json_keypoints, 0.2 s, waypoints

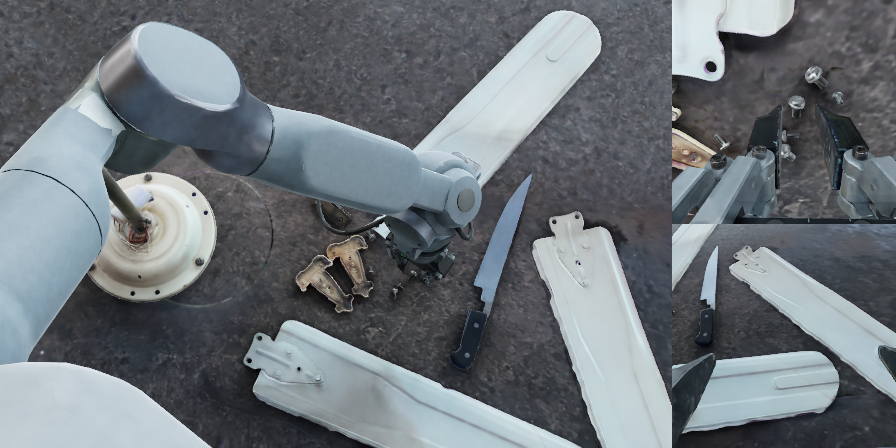R 289 -200 208, 79 15 -60, 16 -99 -3, 101. L 461 111 16, -1 -1 -100, 4 -100 1, 21. Camera 111 -15 1172, 28 21 -94, 60 -80 0
{"right": {"points": [195.1, -217.9, 279.7, 279.5, -140.5, 209.2, 299.2, -260.2, 205.8]}, "left": {"points": [461.9, 112.3, 135.7, 461.9, 90.8, 15.8, 460.3, 132.1, 15.6]}}

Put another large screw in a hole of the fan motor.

{"left": {"points": [464.2, 112.9, 133.8, 464.9, 91.4, 14.0, 463.1, 133.2, 13.8]}}
